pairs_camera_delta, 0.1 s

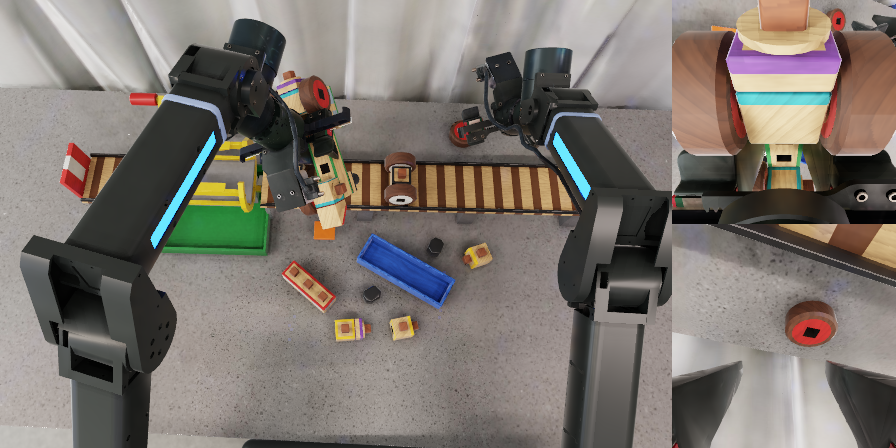R 272 -186 882, -13 -17 98, -96 27 -8, 65. L -17 -98 704, 53 22 82, 85 -19 -49, 31. Camera 845, -1 -33 -94

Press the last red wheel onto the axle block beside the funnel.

R: position x=-8 y=+2 z=+12 rotation rx=-0.2 ry=-0.8 rz=-1.3 grip=+1 | L: position x=-4 y=-4 z=+1 rotation rx=+1.9 ry=-0.6 rz=+0.9 grip=-31
